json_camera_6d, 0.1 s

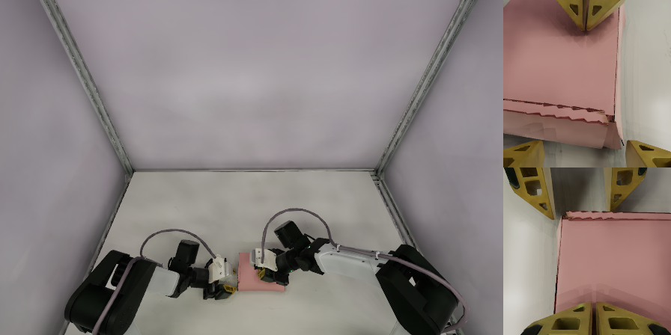R 30 338 801, -66 53 53, -1 -72 70, 0. L -60 365 812, 86 27 43, 13 70 -70, 45. Camera 861, 1 -70 -71
{"right": {"position": [0.030, 0.338, 0.801], "rotation": [-0.750, -0.452, -0.483, -0.014, -0.718, 0.695], "gripper": 0.000}, "left": {"position": [-0.060, 0.365, 0.812], "rotation": [0.492, -0.660, -0.567, 0.127, 0.699, -0.704], "gripper": 0.045}}

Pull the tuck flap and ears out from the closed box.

{"right": {"position": [0.045, 0.362, 0.811], "rotation": [-0.804, -0.434, -0.407, -0.005, -0.678, 0.735], "gripper": 0.000}, "left": {"position": [-0.064, 0.362, 0.823], "rotation": [0.503, -0.669, -0.548, 0.154, 0.693, -0.704], "gripper": 0.045}}
